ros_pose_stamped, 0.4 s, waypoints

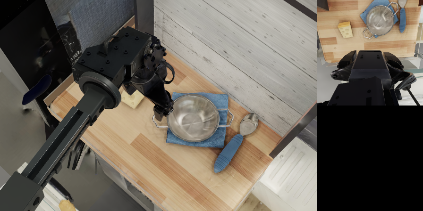R 268 54 175, 3 -6 -100, -4 -100 5, 56. Camera 96 -122 764, 28 25 -93, 66 -75 0
pose: {position: {x: 0.2682, y: 0.0543, z: 0.1748}, orientation: {x: 0.999, y: -0.019, z: 0.016, w: 0.028}}
gripper: {position: 0.0560}

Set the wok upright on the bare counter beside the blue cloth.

pose: {position: {x: 0.3043, y: 0.1308, z: 0.0636}, orientation: {x: 0.988, y: 0.055, z: 0.141, w: -0.014}}
